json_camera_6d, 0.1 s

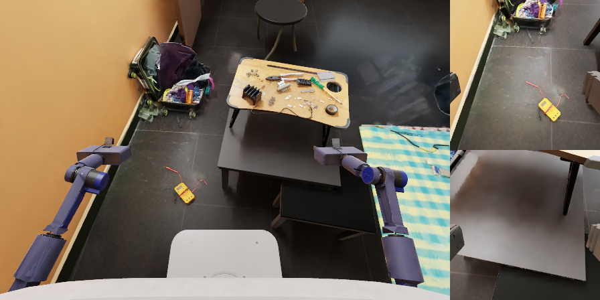R 419 -8 888, 0 -29 96, 100 -2 -1, 82. L -440 -13 885, -2 -29 96, 100 2 3, 82. Base. Head 0 60. Camera 816, 0 -50 -87
{"right": {"position": [0.419, -0.008, 0.888], "rotation": [-0.024, -0.958, -0.286, 1.000, -0.023, -0.008], "gripper": 0.082}, "left": {"position": [-0.440, -0.013, 0.885], "rotation": [0.023, -0.957, -0.288, 1.000, 0.016, 0.027], "gripper": 0.082}, "base": [0.000, 0.000, 0.000], "head": [0.000, 1.046]}

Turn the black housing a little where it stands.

{"right": {"position": [0.419, -0.008, 0.888], "rotation": [-0.024, -0.958, -0.286, 1.000, -0.023, -0.008], "gripper": 0.082}, "left": {"position": [-0.440, -0.013, 0.885], "rotation": [0.023, -0.957, -0.288, 1.000, 0.016, 0.027], "gripper": 0.082}, "base": [0.010, 0.000, 0.005], "head": [0.000, 1.045]}
